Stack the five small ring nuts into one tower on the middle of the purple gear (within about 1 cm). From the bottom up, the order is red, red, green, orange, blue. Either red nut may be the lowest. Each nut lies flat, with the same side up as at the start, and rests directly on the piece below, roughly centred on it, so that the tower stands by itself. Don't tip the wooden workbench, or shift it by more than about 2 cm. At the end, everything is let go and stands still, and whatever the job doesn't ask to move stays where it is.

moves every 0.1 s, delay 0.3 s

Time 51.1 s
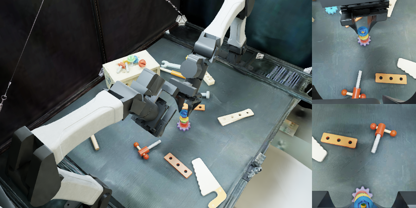C547 R528689410461580454420496560031 L505670377534583544576504435058

hold
hold
hold
hold
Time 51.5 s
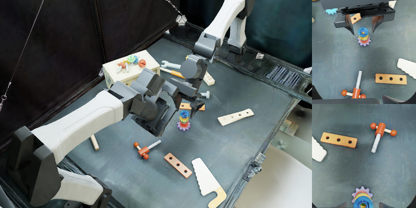C547 R528689410461580454420496560058 L505670377534583545576504435058

R500493499498500501500
R499485499497500502500
R500475499495500504500
R500465500494500505500
R509451512492500506500
R517437525491500507500
R526440537492500506500
R529449542494500504500
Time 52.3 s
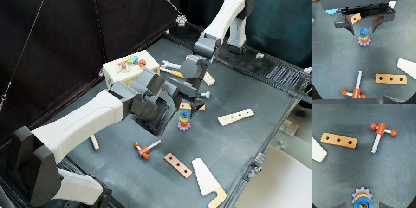C547 R528688410461580454420496560058 L505670377534583545576504435058

R526470538498500502500
R522487532
R515495522
R511496516
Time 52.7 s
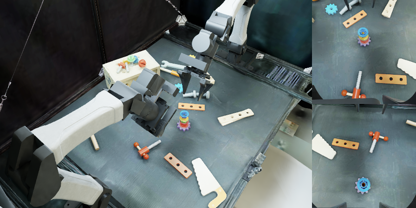C547 R534673419456572447420496560058 L505670377534583545576504435058

R507492511
R506489509
R506489509
R506489509
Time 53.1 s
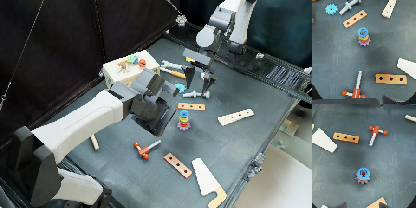C547 R538673424457574448420496560058 L505670377534583545576504435058

R505491507
R503495505
R502500503
R500503502
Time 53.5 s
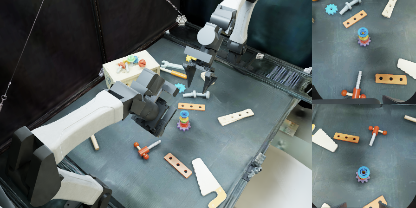C547 R538671425457573447420496560058 L505670377534583545576504435058

R500502501
hold
hold
hold
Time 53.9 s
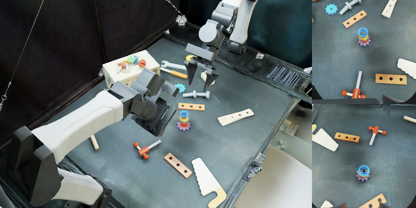C547 R539670426457573448420496560058 L505670377534583545576504435058

hold
hold
hold
hold
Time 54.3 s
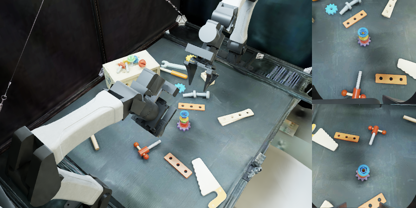C547 R539670426457574448420496560058 L505670377534583545576504435058

hold
hold
hold
hold
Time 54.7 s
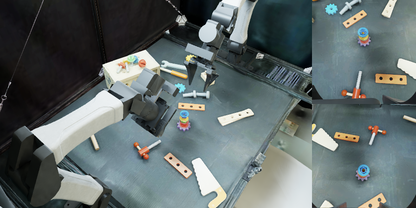C547 R539670426457574448420496560058 L505670377534583545576504435058

hold
hold
hold
hold
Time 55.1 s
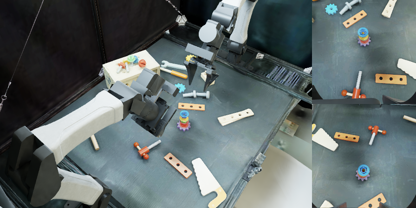C547 R539670426457574448420496560058 L505670377534583545576504435058

done
